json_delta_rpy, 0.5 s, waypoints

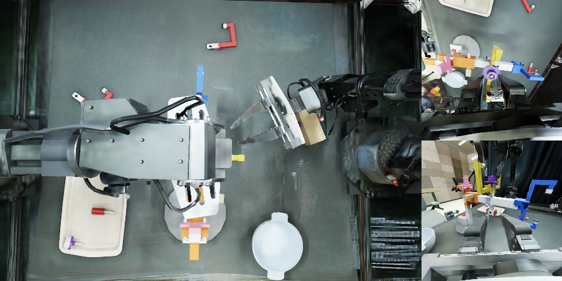R 47 -87 156, -45 88 11, 89 45 4, 27. L -1 -6 254, -1 3 -100, 99 14 -1, 33. Camera -3 -2 699, 7 -5 -100, 0 -100 5

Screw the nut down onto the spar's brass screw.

{"right": {"position": {"x": 0.0, "y": 0.0, "z": -0.1}, "rotation": {"roll": -0.1, "pitch": 0.1, "yaw": 0.0}, "grip": 0.40}, "left": {"position": {"x": -0.2, "y": 1.3, "z": 18.6}, "rotation": {"roll": -0.6, "pitch": 0.0, "yaw": 1.4}}}
